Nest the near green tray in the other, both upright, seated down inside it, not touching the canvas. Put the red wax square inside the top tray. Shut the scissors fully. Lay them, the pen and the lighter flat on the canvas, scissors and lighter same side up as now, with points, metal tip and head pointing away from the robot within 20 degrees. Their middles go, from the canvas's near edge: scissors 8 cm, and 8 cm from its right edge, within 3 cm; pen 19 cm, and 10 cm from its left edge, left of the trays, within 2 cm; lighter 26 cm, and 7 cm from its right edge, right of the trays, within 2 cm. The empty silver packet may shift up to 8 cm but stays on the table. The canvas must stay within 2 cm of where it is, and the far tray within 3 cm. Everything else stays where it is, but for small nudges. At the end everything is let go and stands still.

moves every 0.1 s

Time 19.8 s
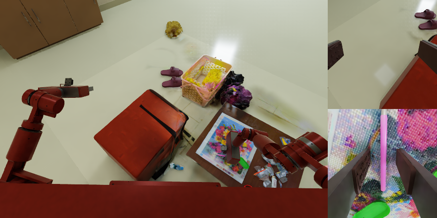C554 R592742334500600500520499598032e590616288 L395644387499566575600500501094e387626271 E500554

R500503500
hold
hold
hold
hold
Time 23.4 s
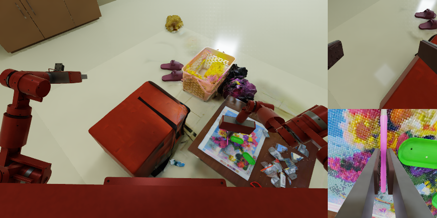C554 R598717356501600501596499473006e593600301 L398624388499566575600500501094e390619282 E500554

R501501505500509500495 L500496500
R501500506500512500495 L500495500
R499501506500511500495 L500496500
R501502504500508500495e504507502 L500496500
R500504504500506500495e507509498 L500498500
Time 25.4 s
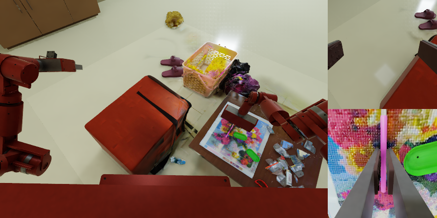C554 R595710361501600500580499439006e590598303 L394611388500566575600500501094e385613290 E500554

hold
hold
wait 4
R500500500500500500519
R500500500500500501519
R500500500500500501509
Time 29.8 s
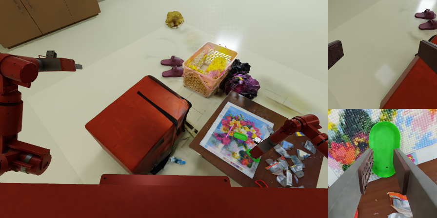C554 R616706322501600500587500549024e642611263 L394611388500566575600500501094e385613291 E500554

R500501501500500500536
R499503502500500500536
R499503502500500500520
R499503502
R499504502
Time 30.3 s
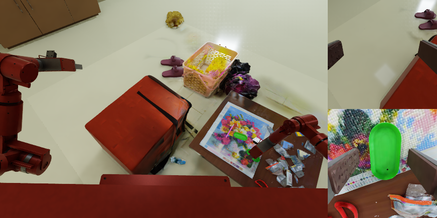C554 R616707323500600500587500549060e641611263 L394611388500566575600500501094e385613291 E500554

R499503501
R500503500e496505496
R501504500e496506496
R500504500
R500504500
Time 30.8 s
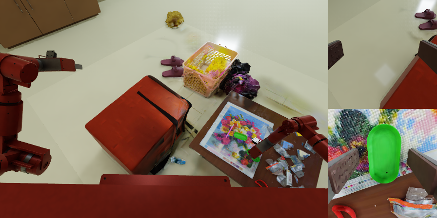C554 R616708323500600500587500549060e640613263 L394611388500566575600500501094e385613291 E500554

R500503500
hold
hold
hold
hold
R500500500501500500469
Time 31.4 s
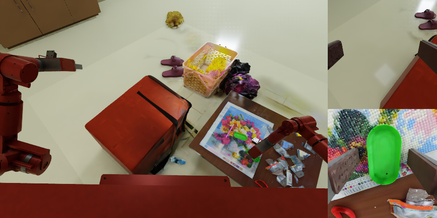C554 R616709323500600500587500549053e640613263 L394611388500566575600500501094e385613291 E500554

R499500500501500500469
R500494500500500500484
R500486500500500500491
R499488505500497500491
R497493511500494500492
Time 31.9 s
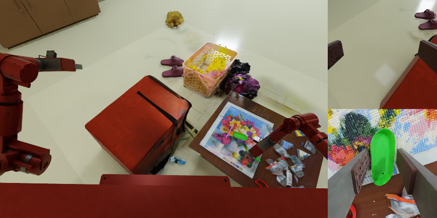C554 R616705324501600500585499552032e640612264 L394611388500566575600500501094e385613291 E500554

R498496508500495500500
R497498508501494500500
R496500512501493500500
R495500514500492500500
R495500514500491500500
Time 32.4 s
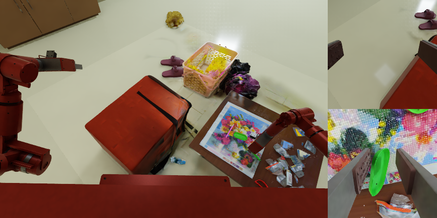C554 R614704330501600500577499563031e638611270 L394611388500566575600500501094e385613291 E500554

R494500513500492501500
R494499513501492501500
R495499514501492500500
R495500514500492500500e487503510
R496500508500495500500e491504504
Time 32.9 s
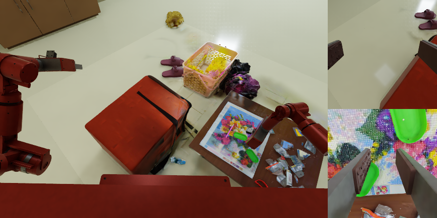C554 R612704337500600500567500574031e633611276 L394611388500566575600500501094e385613291 E500554

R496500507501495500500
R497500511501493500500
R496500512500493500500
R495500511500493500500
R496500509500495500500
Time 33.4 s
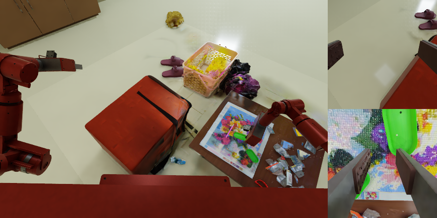C554 R611704342501600500558500582031e629610280 L394611388500566575600500501094e385613291 E500554

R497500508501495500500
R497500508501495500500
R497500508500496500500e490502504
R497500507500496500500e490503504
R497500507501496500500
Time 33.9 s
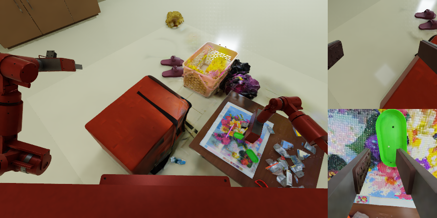C554 R609704346500600500550500586031e625610283 L394611388500566575600500501094e385613291 E500554

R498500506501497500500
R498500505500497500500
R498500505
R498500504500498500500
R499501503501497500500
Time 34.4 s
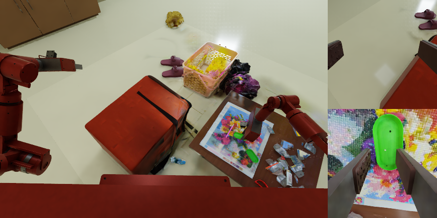C554 R609704348501600500546500589031e623609285 L394611388500566575600500501094e385613291 E500554

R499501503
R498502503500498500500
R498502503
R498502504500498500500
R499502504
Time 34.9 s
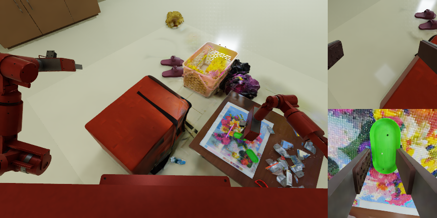C554 R608705350501600500543500590031e621609287 L394611388500566575600500501094e385613291 E500554

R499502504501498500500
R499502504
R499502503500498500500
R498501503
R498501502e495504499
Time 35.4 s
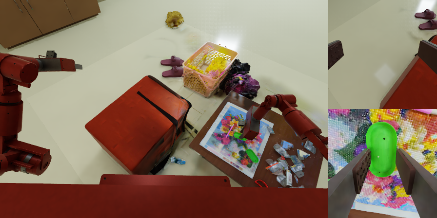C554 R608705352501600500540499592031e619608288 L394611388500566575600500501094e385613291 E500554

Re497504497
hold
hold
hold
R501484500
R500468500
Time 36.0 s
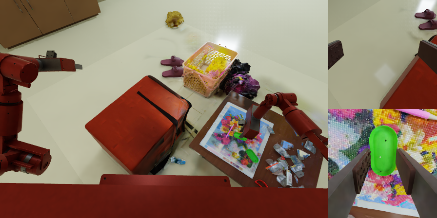C554 R607703351501600500539500592031e619608288 L394611388500566575600500501094e385613291 E500554

R502479500
R501496500
hold
hold
hold
R498502498500501501500e501502497
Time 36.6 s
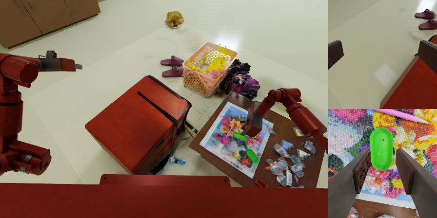C554 R607697352500600501539499592031e622607287 L394611388500566575600500501094e385613291 E500554

R495506490500505502500e501508491
R493510480499511502500e501515483
R492514473498516502500e500519477
R495514469498520502500e500522471
R501513465498523501500e501523465
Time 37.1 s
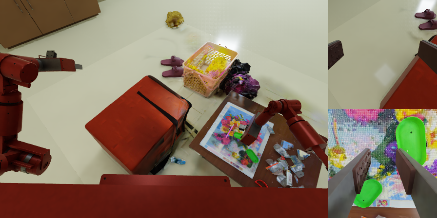C554 R603702341496600499560503580031e622615277 L394611388500566575600500501094e385613291 E500554

R508511465499525500500e502521462
R516509467499527499500e503518462
R521507468499526498500e502515464
R523503474500522497500e502511469
R521502479500518497500e502508476
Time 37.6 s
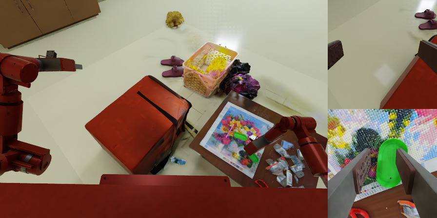C554 R611706325498600500590502543031e623624259 L394611388500566575600500501094e385613291 E500554

R513501487500511498500e502504485
R505501495500504499500e501502494
hold
hold
hold
hold
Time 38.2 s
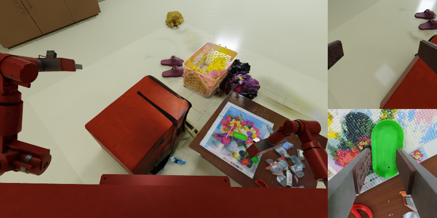C554 R614706321500600500594500534031e623625255 L394611388500566575600500501094e385613291 E500554

R500501502500500500530
R500502503500501500530
R500502503500501500515
R500502503501501500500
R501502503
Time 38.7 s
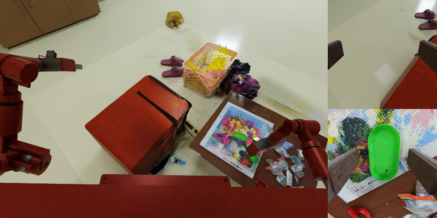C554 R615707323501600500595499533061e623625256 L394611388500566575600500501094e385613291 E500554

R501503501
R500503500
R499504500
R500504500
R500502500
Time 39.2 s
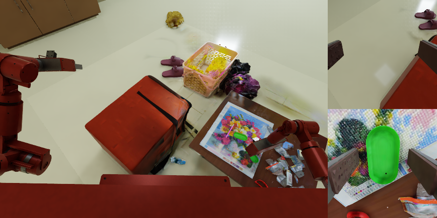C554 R615708323500600501595499532061e622625256 L394611388500566575600500501094e385613291 E500554

hold
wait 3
R500502501499500501500
R500504500
R500502500
hold
